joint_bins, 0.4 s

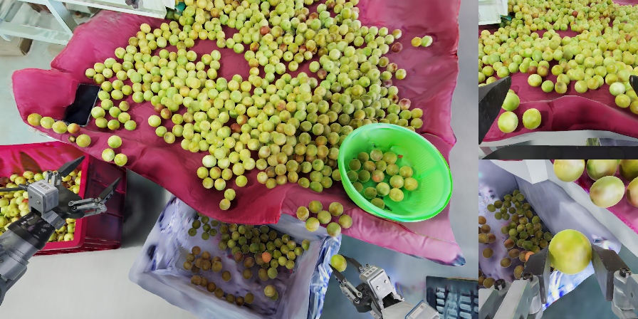R joints -75 -27 -5 131 75 7 -3, 333 -237 396, 47 49 -74, 72 -69 0, 36. L joints 99 -63 -72 -135 -38 37 27, 413 324 529, 91 -28 -30, -28 -96 2, 101. Camera 292 -17 1091, 33 9 -94, 21 -98 -1

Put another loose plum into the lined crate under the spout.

102 169 154 137 106 95 158 75 128 128 128 128 128 128 128 255
